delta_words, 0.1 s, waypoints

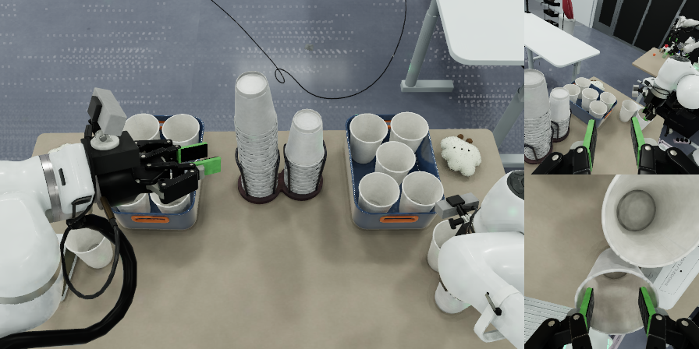R 381 954 368, 2 100 -1, 95 -1 33, 56. L -92 603 427, 87 26 42, 49 -33 -81, 44. Camera 1058, -1 83 55, 100 2 0

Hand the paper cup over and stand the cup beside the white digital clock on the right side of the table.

R left 1 down 1 away 1 tipleft 1 open 1 L right 0 tipaway 0 open 1
